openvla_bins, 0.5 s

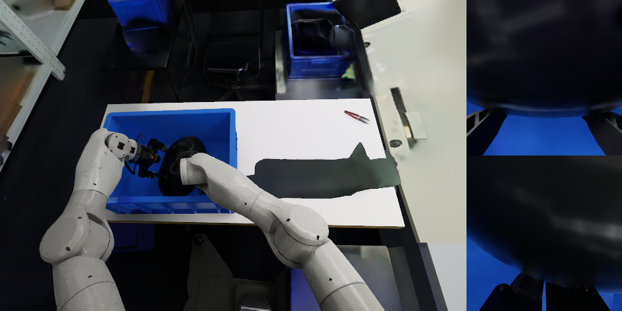R -116 77 908, -10 14 98, -9 -99 14, 0. L -281 31 939, 40 29 87, -27 94 -19, 82. Camera 874, -8 -43 -90

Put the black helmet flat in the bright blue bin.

140 122 122 127 131 129 0 112 123 122 128 124 126 255
